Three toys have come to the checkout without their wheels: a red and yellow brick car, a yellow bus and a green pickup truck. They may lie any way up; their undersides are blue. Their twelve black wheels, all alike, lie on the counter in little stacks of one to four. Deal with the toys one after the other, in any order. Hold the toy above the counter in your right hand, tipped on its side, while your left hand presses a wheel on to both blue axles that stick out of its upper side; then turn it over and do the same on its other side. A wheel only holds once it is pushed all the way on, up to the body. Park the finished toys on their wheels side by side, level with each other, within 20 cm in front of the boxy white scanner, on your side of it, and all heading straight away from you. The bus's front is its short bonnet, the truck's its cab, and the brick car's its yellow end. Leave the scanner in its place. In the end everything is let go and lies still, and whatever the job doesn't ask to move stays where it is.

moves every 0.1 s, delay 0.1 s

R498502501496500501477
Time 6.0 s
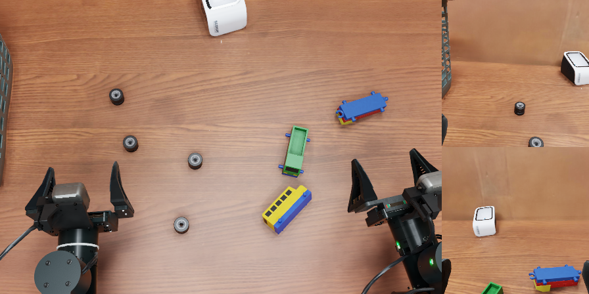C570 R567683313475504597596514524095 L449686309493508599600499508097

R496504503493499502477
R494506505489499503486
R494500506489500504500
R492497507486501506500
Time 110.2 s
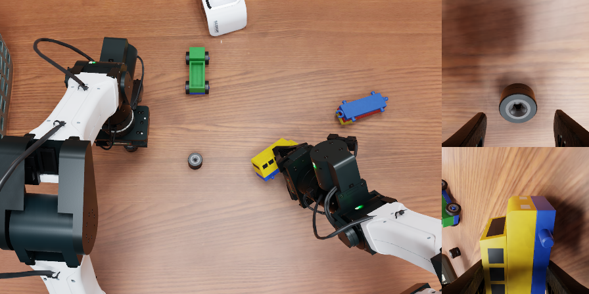C570 R530723323452567557536574444040 L458727330500600497600500493045

R502502508506499501490
R502503508506499501490
R503502507505499500490
R503502504
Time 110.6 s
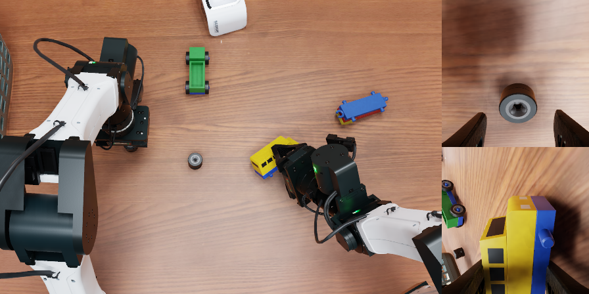C570 R529724325450562560535578449040 L458727330500600497600500493045

R504501502
R504501501
R504501501
R504501501
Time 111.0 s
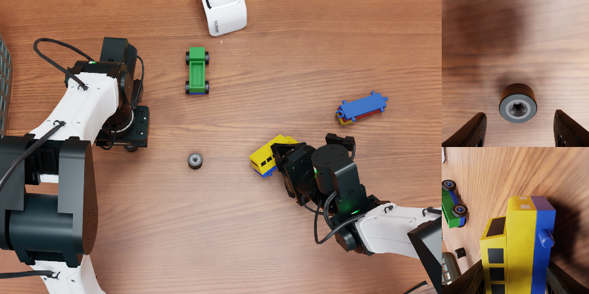C570 R529724325449561561535579450040 L458727330500600497600500493045

R504501501
R503501501
R502501501
hold
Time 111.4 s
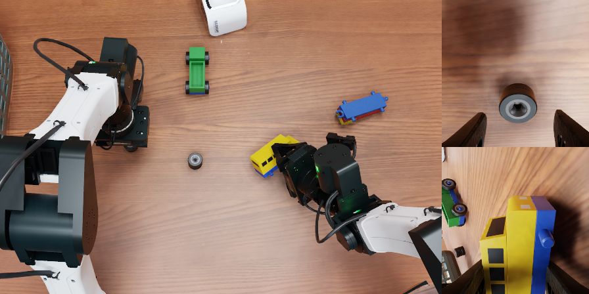C570 R529724325449561561536579451040 L458727330500600497600500493045

hold
hold
R501500500500501500514
R501500500500501500513
R501500500500501500512
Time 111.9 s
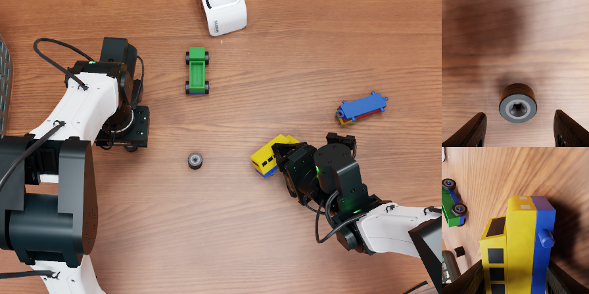C570 R529725325449561560536579450045 L458727330500600497600500493045

R500498502
R499496503
R499496503
R503492498502501502500
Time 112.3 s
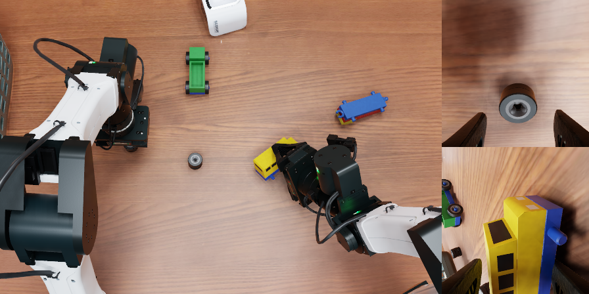C570 R530725325449562560536578450050 L458727330500600497600500493045

R506488494503501502500
R509482488505501503500
R510476487507501504500
R509471488509501505522
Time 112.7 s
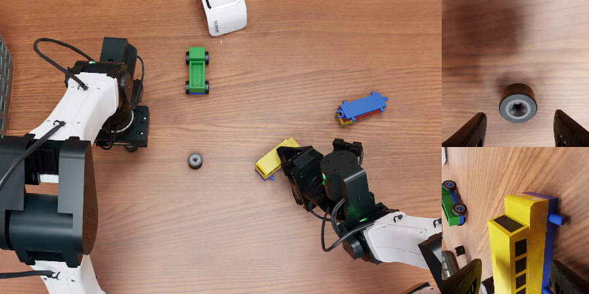C570 R533721322449558563534581453050 L458727330500600497600500493045

R507468489509501505522
R500468496503503502511
R494469503497505498500
R490474509492506494500
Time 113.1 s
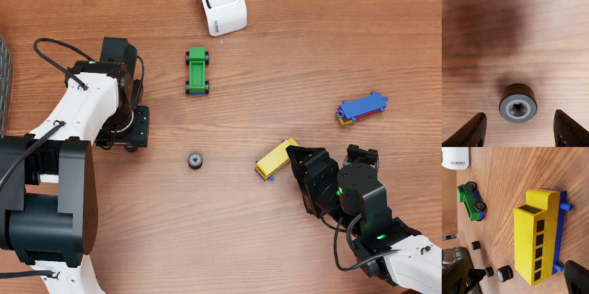C570 R535716318450557565532582453070 L458727330500600497600500493045

R486473514492506493500
R488481511490507490500
R489487509488507488500
R490492508488507486500
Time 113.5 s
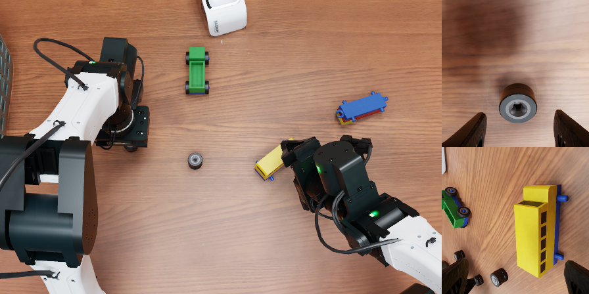C570 R533713319462573557540568438070 L458727330500600497600500493045

R489493509490507486500
R489494508491506484500
R489495508492506483500
R489496508493505482500
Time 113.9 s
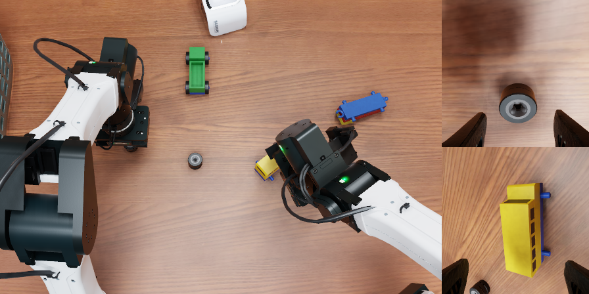C570 R532714319482588544549547426070 L458727330500600497600500493045

R489497509495505482500
R490499508496504481500
R490500508496503480500
R491500508498502480500
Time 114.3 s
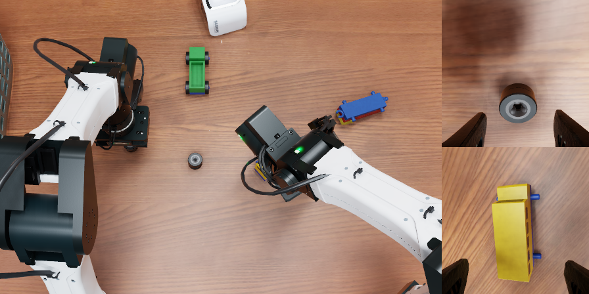C570 R530717319505594533555525420070 L458727330500600497600500493045

R491500508500501482500
R492499506501500486500
R493499505501500486500
R493499504500499485500
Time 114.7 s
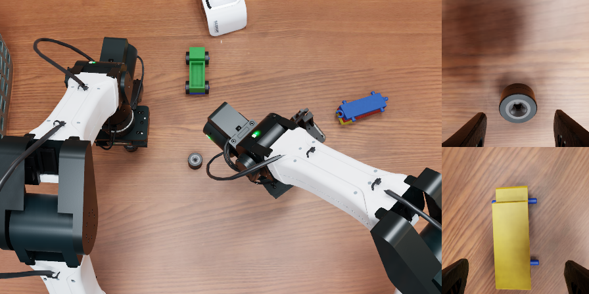C570 R529719320525593528558508419070 L458727330500600497600500493045

R494499503501499486500
R496499502501499488500
R497496502502499493500
R496495503503499496500
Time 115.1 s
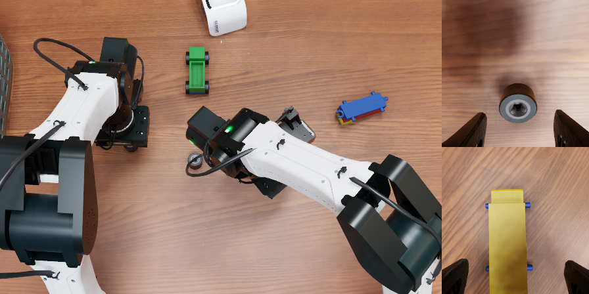C570 R529720320537589526559498419070 L458727330500600497600500493045

R496495502502499498500
R495496502
R495497501
R495497501
